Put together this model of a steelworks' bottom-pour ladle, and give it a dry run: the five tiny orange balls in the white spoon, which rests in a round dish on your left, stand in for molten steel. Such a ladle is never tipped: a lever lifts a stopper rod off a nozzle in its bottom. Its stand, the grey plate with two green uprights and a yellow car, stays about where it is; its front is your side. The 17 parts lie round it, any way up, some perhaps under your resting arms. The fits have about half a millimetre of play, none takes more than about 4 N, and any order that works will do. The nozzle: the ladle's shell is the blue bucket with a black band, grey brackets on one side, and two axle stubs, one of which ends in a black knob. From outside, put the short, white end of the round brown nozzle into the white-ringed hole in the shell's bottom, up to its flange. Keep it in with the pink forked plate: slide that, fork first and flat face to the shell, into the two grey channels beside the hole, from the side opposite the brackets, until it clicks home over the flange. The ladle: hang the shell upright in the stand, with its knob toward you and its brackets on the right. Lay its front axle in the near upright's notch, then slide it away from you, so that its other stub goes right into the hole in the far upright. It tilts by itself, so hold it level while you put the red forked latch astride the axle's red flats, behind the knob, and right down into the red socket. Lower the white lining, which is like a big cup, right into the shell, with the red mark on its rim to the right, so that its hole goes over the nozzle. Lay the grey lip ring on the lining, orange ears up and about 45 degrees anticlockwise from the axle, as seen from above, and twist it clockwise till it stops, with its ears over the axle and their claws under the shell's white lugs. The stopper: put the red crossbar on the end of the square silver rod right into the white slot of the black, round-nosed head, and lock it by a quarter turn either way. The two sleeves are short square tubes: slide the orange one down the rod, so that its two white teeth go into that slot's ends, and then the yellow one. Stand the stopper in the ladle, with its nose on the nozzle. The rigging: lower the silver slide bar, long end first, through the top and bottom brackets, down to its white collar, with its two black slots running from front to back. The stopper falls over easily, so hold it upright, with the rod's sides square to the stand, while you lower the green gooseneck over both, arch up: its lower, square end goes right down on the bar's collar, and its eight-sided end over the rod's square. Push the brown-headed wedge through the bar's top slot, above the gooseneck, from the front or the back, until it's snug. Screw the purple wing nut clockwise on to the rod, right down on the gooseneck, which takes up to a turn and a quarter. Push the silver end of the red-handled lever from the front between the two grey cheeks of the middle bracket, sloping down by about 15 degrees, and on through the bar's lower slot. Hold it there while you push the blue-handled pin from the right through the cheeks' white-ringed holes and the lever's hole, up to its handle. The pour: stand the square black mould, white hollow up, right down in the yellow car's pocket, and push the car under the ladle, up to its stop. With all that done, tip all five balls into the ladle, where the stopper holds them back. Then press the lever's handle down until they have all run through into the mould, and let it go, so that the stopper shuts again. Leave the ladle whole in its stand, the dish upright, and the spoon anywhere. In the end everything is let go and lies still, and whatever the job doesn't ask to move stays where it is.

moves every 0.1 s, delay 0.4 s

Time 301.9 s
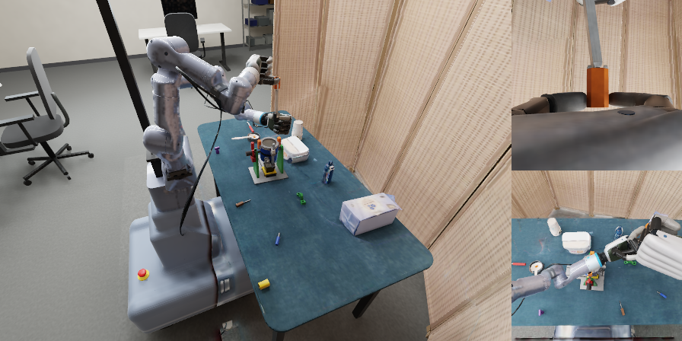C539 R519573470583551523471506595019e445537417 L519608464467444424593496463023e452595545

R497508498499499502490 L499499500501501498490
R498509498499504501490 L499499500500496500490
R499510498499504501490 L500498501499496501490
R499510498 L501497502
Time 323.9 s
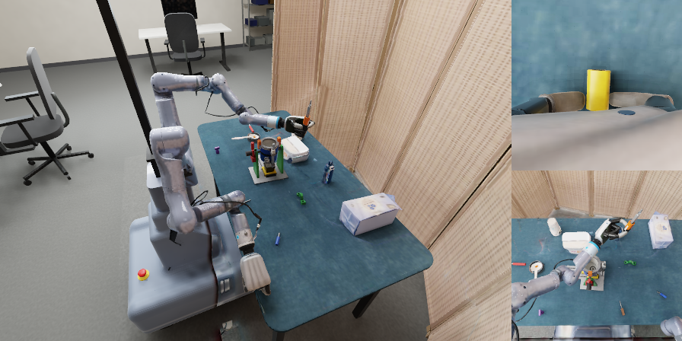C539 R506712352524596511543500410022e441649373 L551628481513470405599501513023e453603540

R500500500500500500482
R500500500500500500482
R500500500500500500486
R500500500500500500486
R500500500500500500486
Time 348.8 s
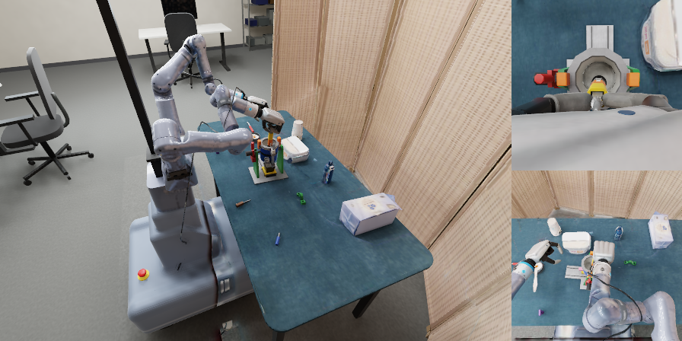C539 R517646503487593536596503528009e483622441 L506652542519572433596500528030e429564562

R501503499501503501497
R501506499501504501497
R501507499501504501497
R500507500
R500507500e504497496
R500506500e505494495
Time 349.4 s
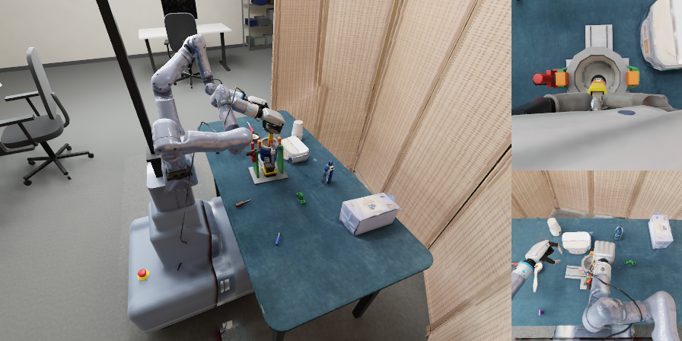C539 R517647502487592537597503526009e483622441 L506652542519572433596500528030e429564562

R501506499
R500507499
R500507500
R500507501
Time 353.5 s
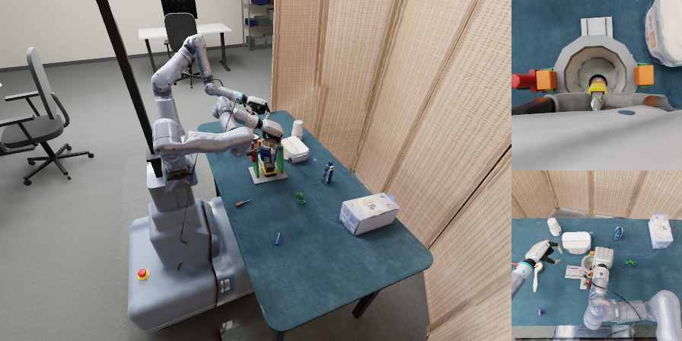C539 R517660502487592538597504523010e486621437 L506652542519572433596501528031e429564562

hold
R500492501
R500483502
R500473496
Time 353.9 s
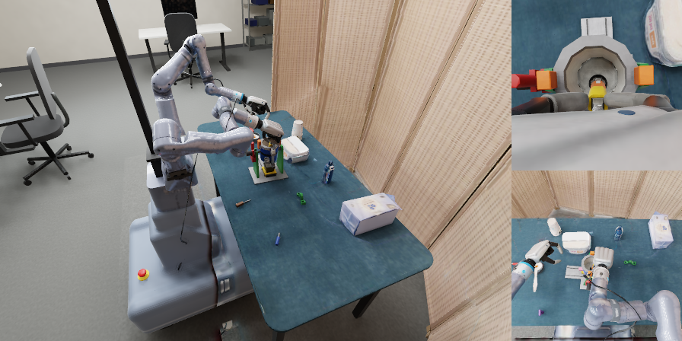C539 R517660502487592538597504523015e486621438 L506652542519572433596501528031e429564562

R500469488498500500500
R500479490
R501492482497500500505
R503499470495499499505
R506498463494500499500e511489475
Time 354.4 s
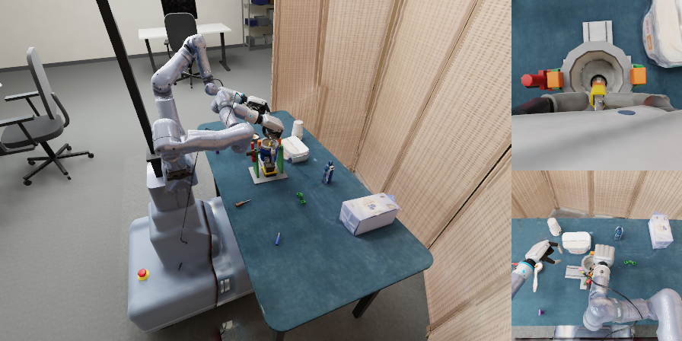C539 R517652501487592537597504523015e487617438 L506652542519572433596501528031e429564562

R503500478496500500500e508488485
R507510482496500499505
R512519479495500499505
R516522474494500498500
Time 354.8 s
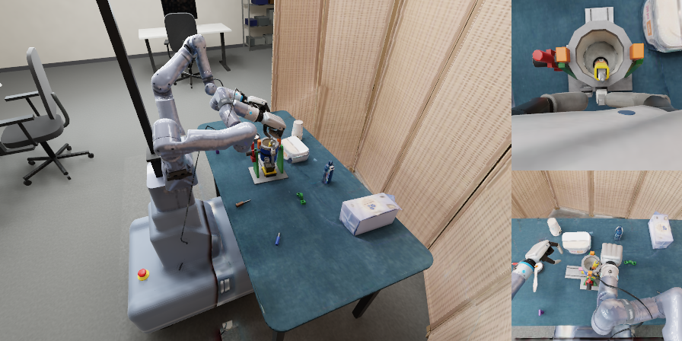C539 R518648492488594532597504524016e489614434 L506652542519572433596501528031e429564562

R510513485497500499500
R510516487497500499500e502500487
R515522485496500498500e502502483
R517527480494500498500
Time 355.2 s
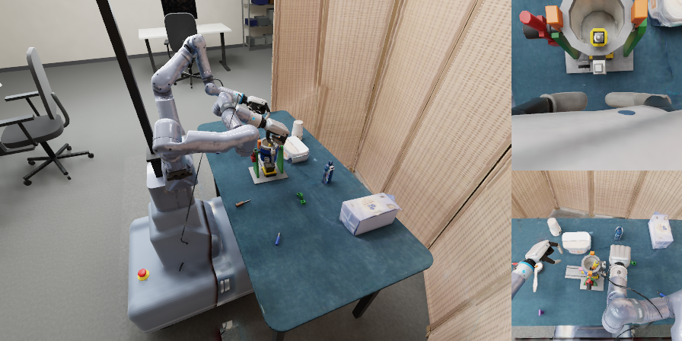C539 R522653483490596526597504524018e492613426 L506652542519572433596501528031e429564562

R511517488496500499500
R511517488497500499505 L503500488502500500500
R515522486496499498505 L506499476503500501500
R518528481495500498500 L508498467502501501500
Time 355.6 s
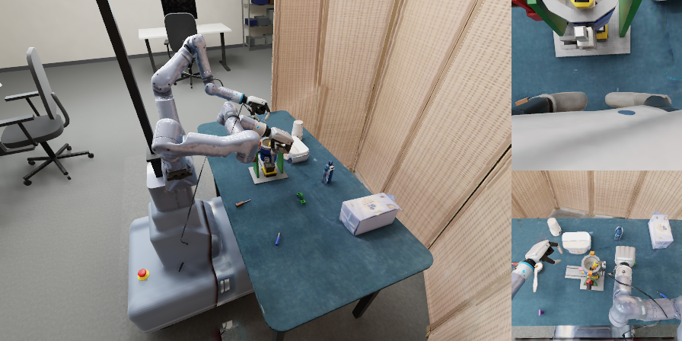C539 R528660477492598520597504523018e493615419 L506652542519572433596501528031e429564562

R511517490497500499500 L505499480
R510519491497500499500 L505500480502500501500
R514525490496500499500 L507500476503499501500
R517531486495500499500 L508499468502500501500
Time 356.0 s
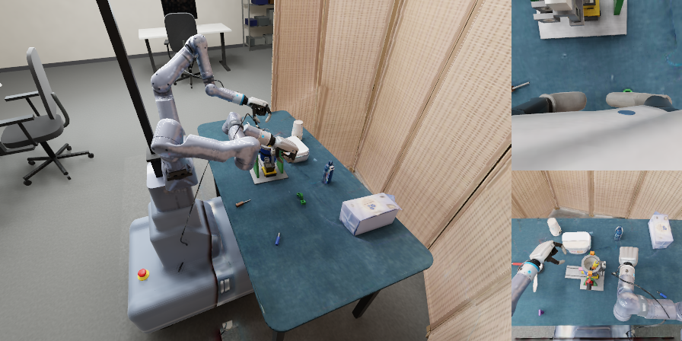C539 R534669472494599515597503524020e492618414 L507652536518574436596501528031e432563558

R511519492 L504500481
R510519492497500499500 L505502481502500500500
R514525491497500498500 L507504476504500500500
R515529488496500499500 L507504470503501501500
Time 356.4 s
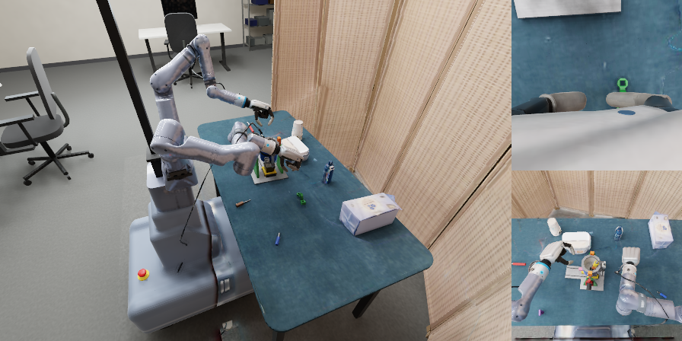C539 R540678467496599509597502523020e491621411 L510652527517577439596501528031e438562551

R510520492497500499500 L505502481
R508515495498500499500 L505503485501499500500
R508516495498499499500 L505505486502499499500
R508515494 L504504485
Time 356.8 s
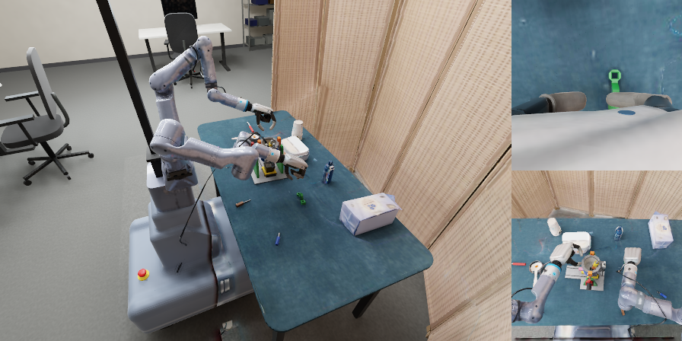C539 R545687463498600505597501523020e490624410 L512653518516580442596501528031e442563543

R506512496498500500500 L503503489501500500500
R505510497 L504502491
R503508498 L503502492501500500500
R502507498499499499500 L502502494
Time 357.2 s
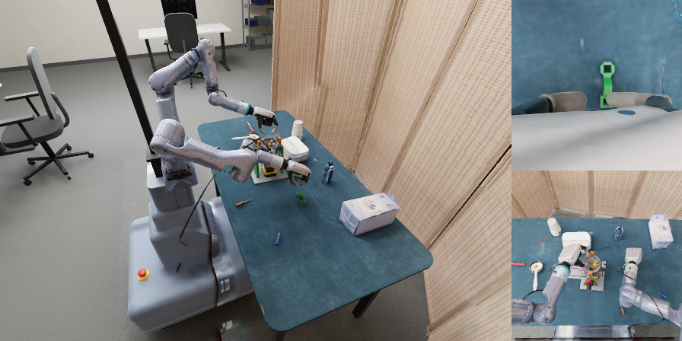C539 R550693460499600502597500523020e489627410 L514655511516581444596501528031e446564536

R502507498 L502502494
R502507498499500500500 L502501494501500499500
R503507497 L502501493
R502505499 L502500495
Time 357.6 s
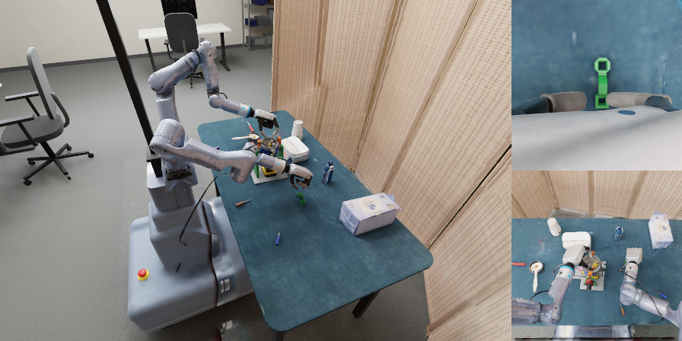C539 R552697459500600500597500523020e488628410 L515656508516582445596501528031e447565532

R500502501 L501500499
hold
hold
hold
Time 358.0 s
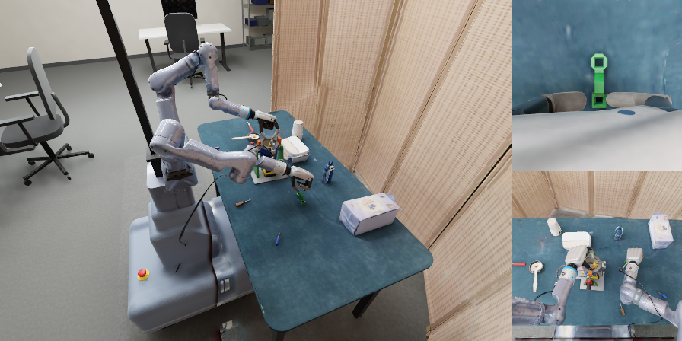C539 R553699458500600499597500523020e488629411 L516657506516583446596500528031e448566530

hold
R499507501 L502505496500499500500
R499512500 L504510494500497501500
R499512500499500500500 L503510494
R500510499 L502507494
R500508500 L502506495499499500500
R500508500 L501506495
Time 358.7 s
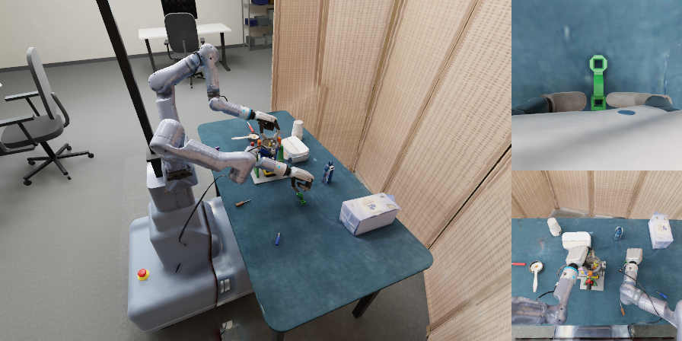C539 R553701458500600499597500523020e487630411 L516658505517583446595500530031e449567529

R500505500 L501503498
R500505499 L501504498
R500506499 L502505497
R499506499 L501505497
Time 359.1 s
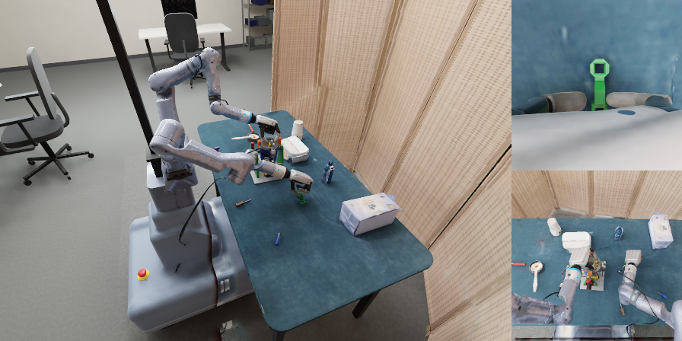C539 R553705458500600498597500523020e486632413 L517661503517582446595501531031e451570527

R500504500 L500502499
hold
R500500499500500500489 L500501500500499500489
R499500500500500500489 L500501500500500500489
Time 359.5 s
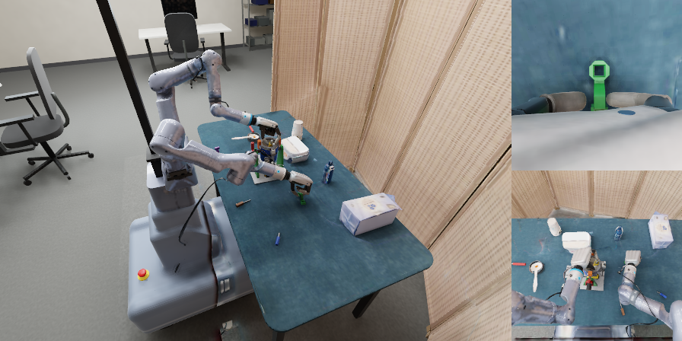C539 R553707458500600498597500523020e485633413 L518663502517582446595501531031e452572526

hold
hold
hold
hold
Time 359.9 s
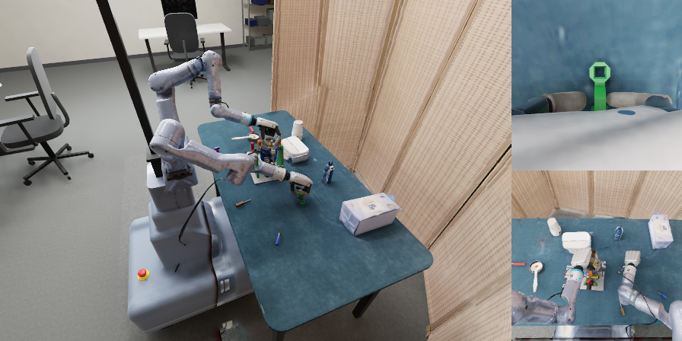C539 R553708458500600498597500523018e485634414 L518663502517582446595501532030e452573525

R500500500500500500495 L500500501500500501494
R500500500500500500495 L500500501500500501494
hold
hold
hold
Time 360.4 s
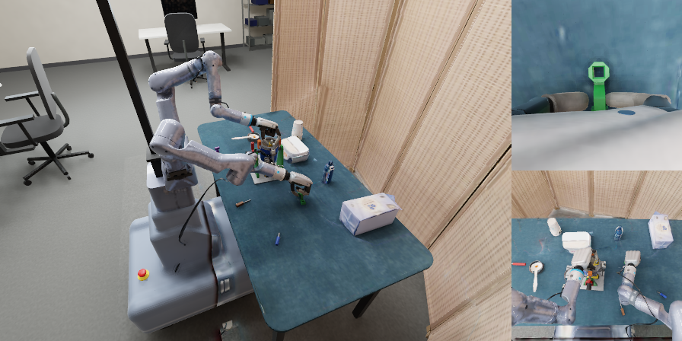C539 R553708458500600498597500523014e485634414 L518663501517582446595501531025e452573525

hold
R500500500500500500494 L500500500500500500483
R500500500500500500494 L500500500500500500483
R500500500500500500495 L500500500500500500486
R500500500500500500495 L500500500500500500486
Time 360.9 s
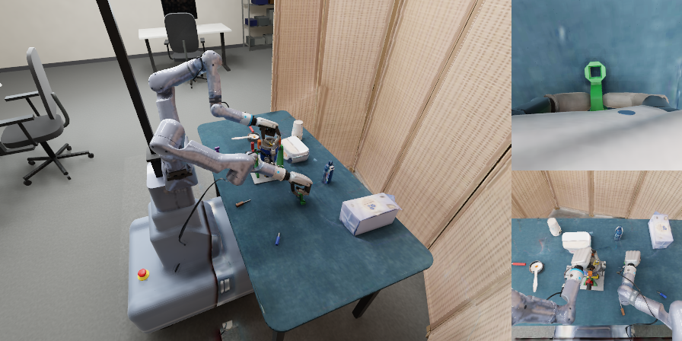C539 R553708458500600498597500523010e485634414 L518663501517582446595501531021e452572526

R500500500500500500495 L500500500500500500486
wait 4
R500487500 L499500501498500499490
R500473501 L499500503496500498490
R498466506502500500495 L498500503496501498490
R493466512504500500496 L498500503496501498490
R491468515504500500496 L498500503497501499490
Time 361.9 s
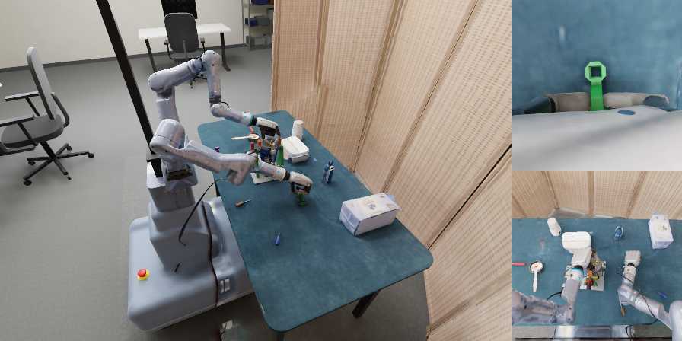C539 R553707458500600498597500523010e486633413 L518663502517582445595501531020e452573526

R492467514504500500496 L498500503497501499490
R491467514504500501496 L498500502496501499490
R491467515505500501496 L498500502496501498490
R494479510503500500496 L498500502
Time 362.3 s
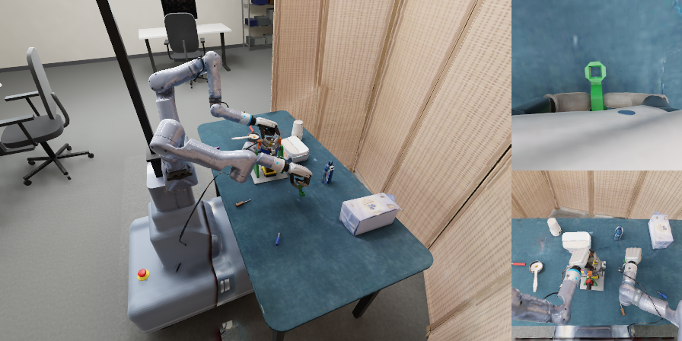C539 R551694461500600501597500523010e489628411 L517663503519579441595500531020e452574530

R494479510503500500496 L498500501498500499490
R491474513503500501496 L498500501497500499490
R490467518505499500496 L498500502497501499490
R493479511503500500496 L498500501
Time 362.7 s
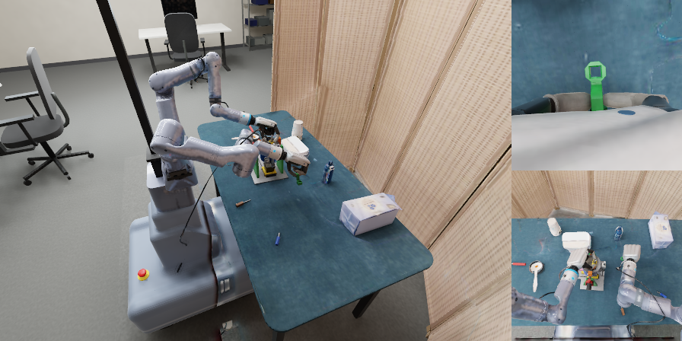C539 R547682467499600506597499523010e491622412 L517663504520575437595500530020e452576533

R493480510502500500496
R489474514503500501496
R488468518505499501496
R492480511503499500496
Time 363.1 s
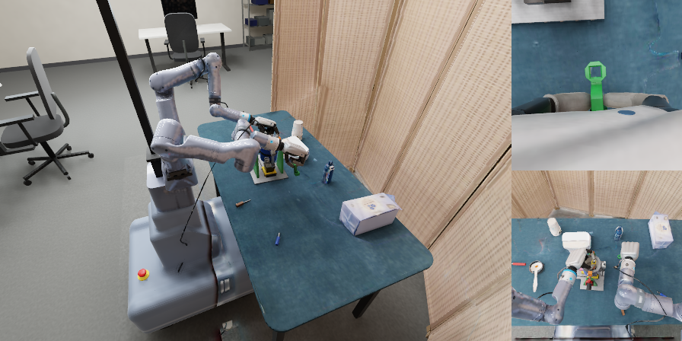C539 R544672472499599511597498524010e492618414 L517663505521574435596499529020e452577535

R491481511503500500496
R488475515503500501496
R486469520504499501496
R491481512
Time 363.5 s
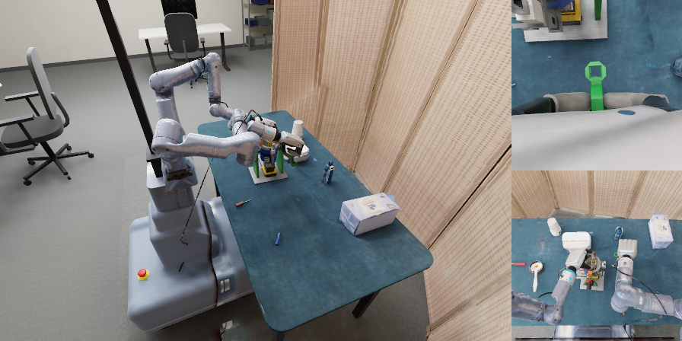C539 R540662477498599516597498524010e493614418 L516663505520573435596499529020e452577536

R488484513503499500496
R483480516503499501496
R479476522504498501496
R487485514
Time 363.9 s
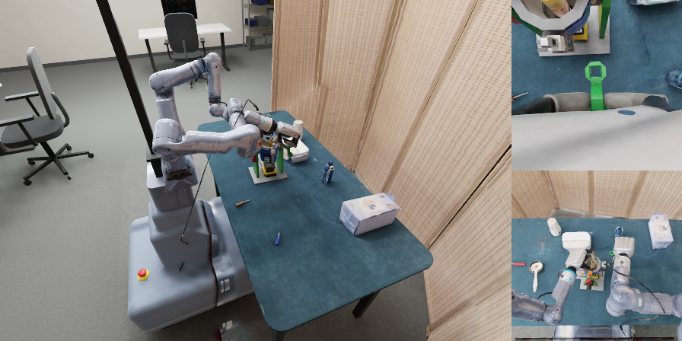C539 R535653482497598520597498524010e493610423 L516663505520573435596499529020e452577536

R486491513502499501496e498488512
R482493514e497488515
R482492515501498501496
R486494512
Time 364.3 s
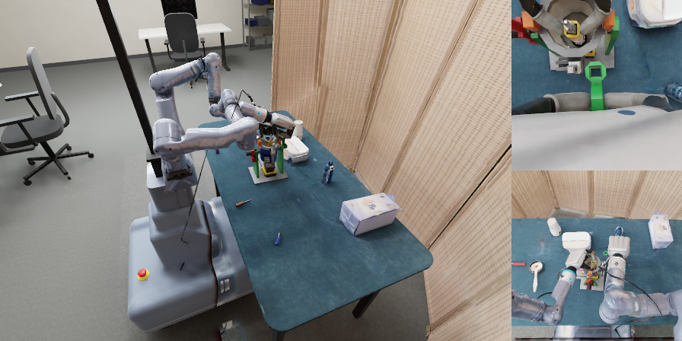C539 R529646489496597524597498526010e492606429 L516663505520573435596499529020e452577536

R488495510502499501496
R491497508
R494502505
R495505504e499493503
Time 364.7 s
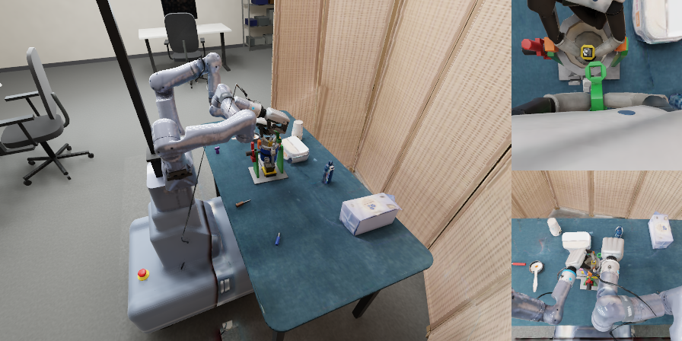C539 R522643494494596526596498527010e491603434 L516663505520573435596499529020e452577536

R496506503e499492502
R497505503
R496505503
R496505504
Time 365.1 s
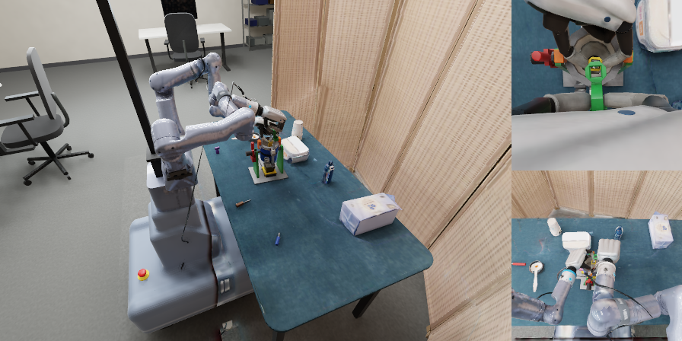C539 R519642497493596528596499527010e490602437 L516663505520573435596499529020e452577536

R498503502
hold
hold
hold
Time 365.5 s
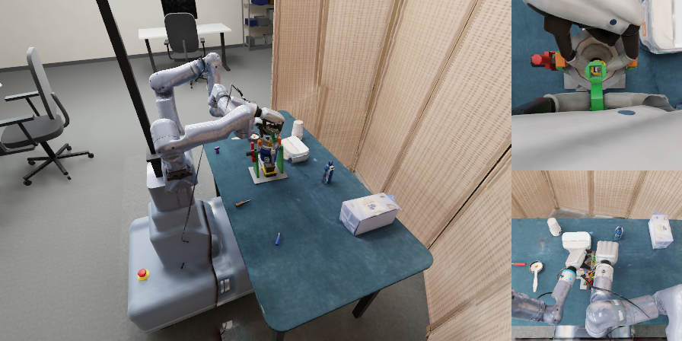C539 R518645498493596527596499527010e490601438 L516663505520573435596499529020e452577536

R501501500501501502496 L499500500499500499490
R502501500502503504496 L499500501498501498490
R501502500502503503496 L498502500
R500503501 L499501500
R499504501
R500504500e501493499
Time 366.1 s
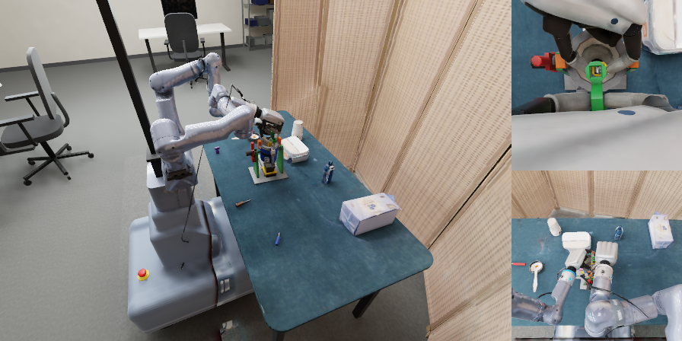C539 R518645498492596528597500526010e489602438 L516662505521572434596498529020e452577536

R500503500500499500496e502492497
R500502499499497500496
R499502500499497500496
R500502499499497500496
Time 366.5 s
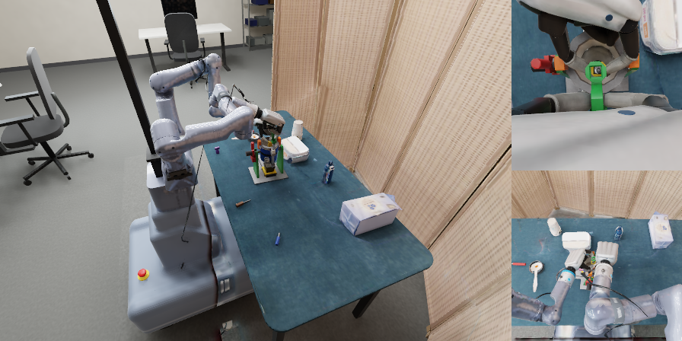C539 R518647498491595530597502524010e490602438 L516663505521572434596498528020e452578537

R500501500500499500496
R501502500500502500496
R501502500500504500496
R501502501500505500496e496493509
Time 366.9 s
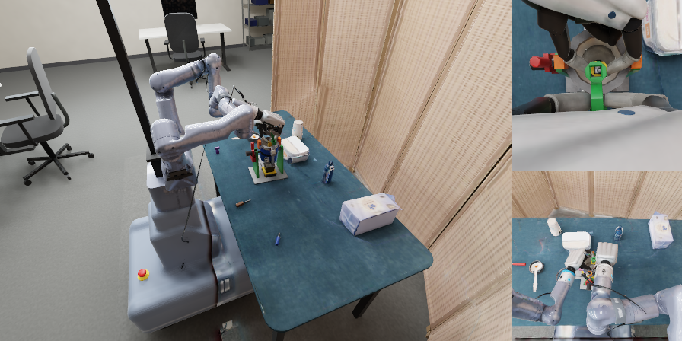C539 R518648498490595529596502527010e490601437 L516663505521572433596498528020e452578537

R501501500500504500496e497491507
R500501500
R500501500
R499502500500498500496
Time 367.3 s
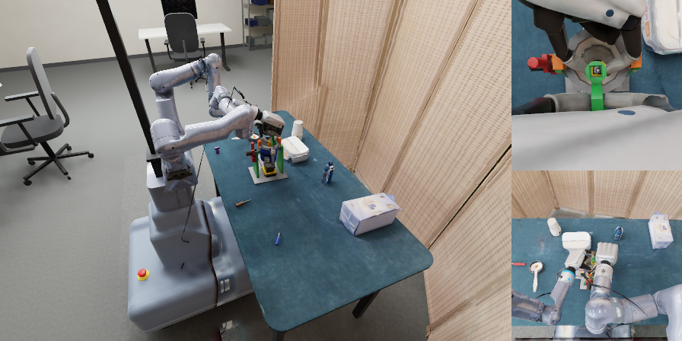C539 R518649498491595530597502524010e490601438 L516663505521572433596498528020e452578537

R499502500500496500496
R499502500500495500496
R500501500500498500496
R501502500500501500496e499494502
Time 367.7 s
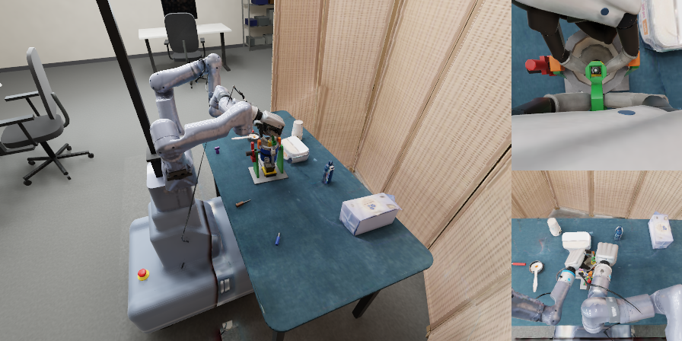C539 R518649498492595529598502522010e489599439 L516663505521572433596498528020e452578537

Re499493503
hold
hold
hold
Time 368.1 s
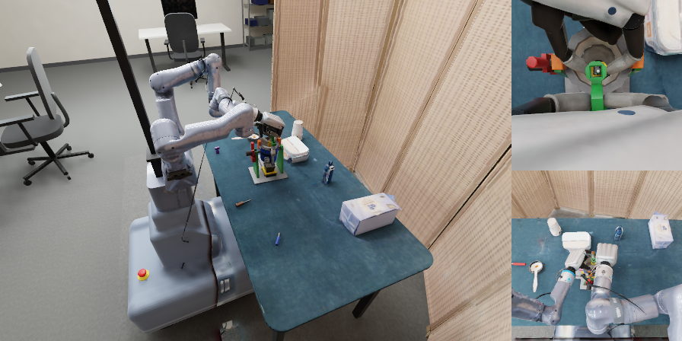C539 R518650498491595530597502525010e490599437 L516663505521572433596498528020e452578537

hold
R500501500 L500500500500503500490
R500502500 L501500500500506500490
R500503500 L501500502500507500490
R499503500 L500500502501507501490
R500503500 L499500501501500500490
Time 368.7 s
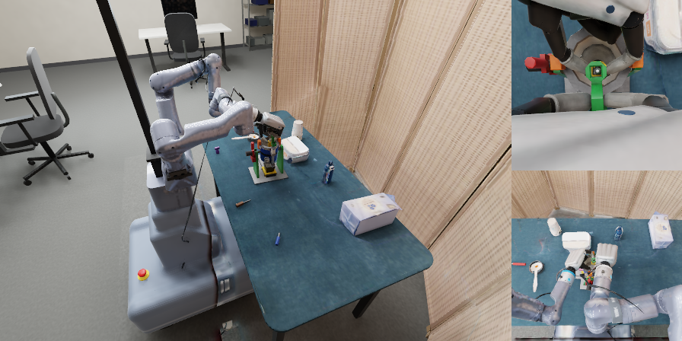C539 R518650498491595529597502525010e490598437 L516663505521572433596498528020e452578538

R500503500 L499500500500493500490
R500504500 L499501498500489500490
R500504500e499496502 L500500498500489500490
R500504500e499495502 L500500498500490500490
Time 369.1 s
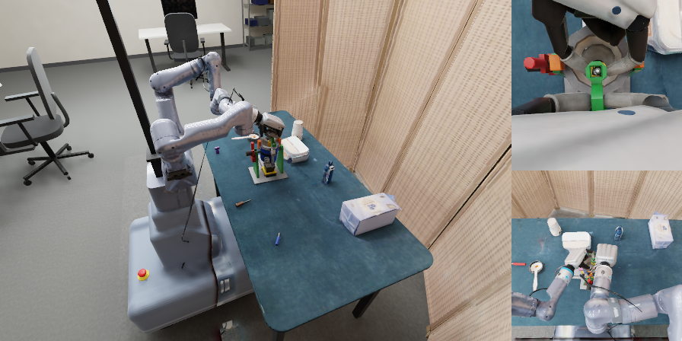C539 R518651498491595529597502525010e490598437 L516663505515572432598498520020e450578541

R500500500500500500496 L500500500500500500490
L500500500500500500490
hold
hold
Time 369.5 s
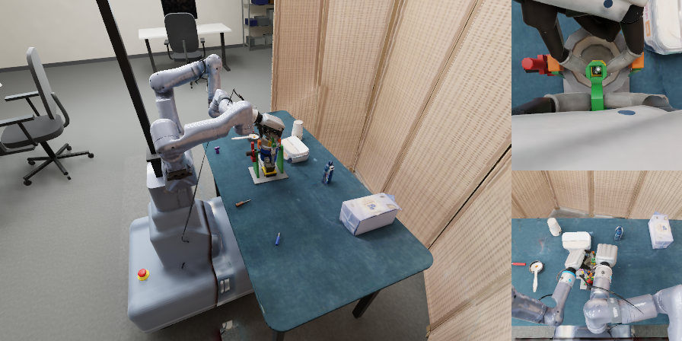C539 R518652498491595530597501524010e490598437 L516663505525572435594498534020e452579536

hold
hold
R500501500500500500514
R500501500500500500513
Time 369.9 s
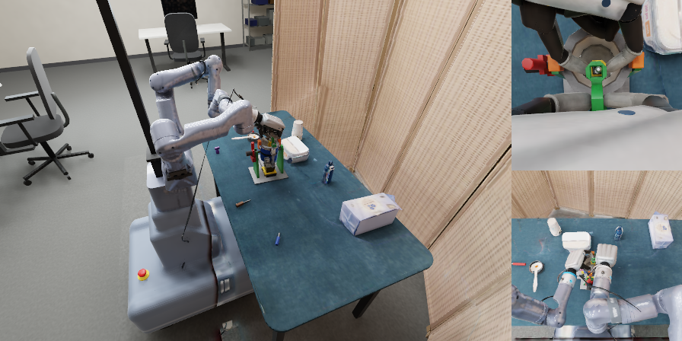C539 R518652498491595530597501524010e490597437 L516663506526572435593498536020e453580535

R500500500500500500507
hold
hold
hold
hold
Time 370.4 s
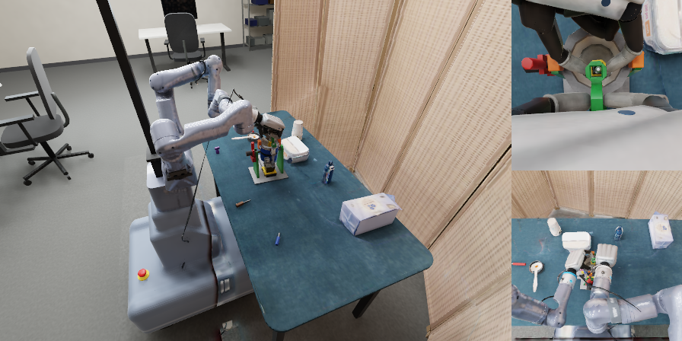C539 R518652498491595530597501524011e490597437 L516663505526572435593498536020e453580535

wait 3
L500500500500495500490
R500501500 L500500500501490499490
L500500500501489499490
L500500500501489499490
R500501500 L500500501500500500490
R500502500 L500500501500512501490
L500500503500516501490
